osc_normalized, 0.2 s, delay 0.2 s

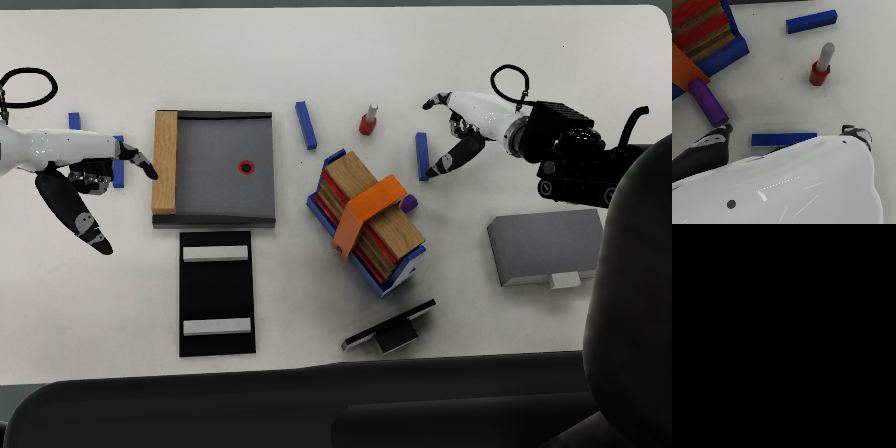R 490 -107 49, 2 64 -77, 100 -5 -2, 96, tips -34 81 226, -22 195 195, -40 120 159, -60 125 150, -80 130 142. L 318 287 177, -45 -68 -57, 89 -38 -25, 93, tips 34 83 226, 22 197 199, 41 123 159, 61 128 151, 82 134 144. Camera 5 181 879, 39 -16 -91, -6 -99 14

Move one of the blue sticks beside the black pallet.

[-0.006, 0.003, -0.002, 0.000, 0.000, 0.000, -0.99, 0.000, 0.000, 0.000, 0.000, 0.000, 0.000, 0.000, 0.000, 0.000, 0.000, 0.000, 0.000, 0.000, 0.000, 0.000, 0.000, 0.000, 0.000, 0.000, 0.000, 0.000, -1.00, 0.000, 0.000, 0.000, 0.000, 0.000, 0.000, 0.000, 0.000, 0.000, 0.000, 0.000, 0.000, 0.000, 0.000, 0.000]
